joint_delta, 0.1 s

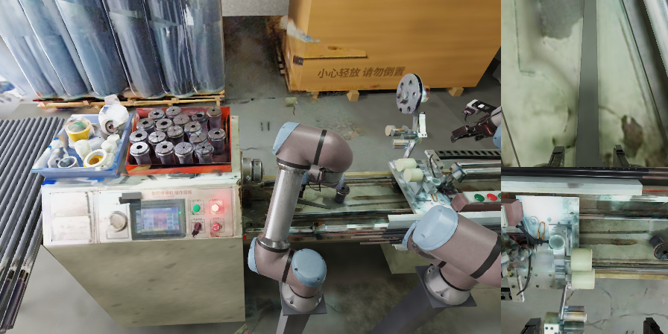R joints 45 -126 110 -94 -71 -41, 374 -341 582, 48 -1 -88, -1 100 -1, 87. L joints 66 -56 114 -148 -91 -95, 552 180 78, 0 0 -100, -95 32 0, 45. Camera -427 496 1288, 70 -3 -71, -4 -100 0

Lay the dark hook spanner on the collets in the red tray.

L501528501473500501501
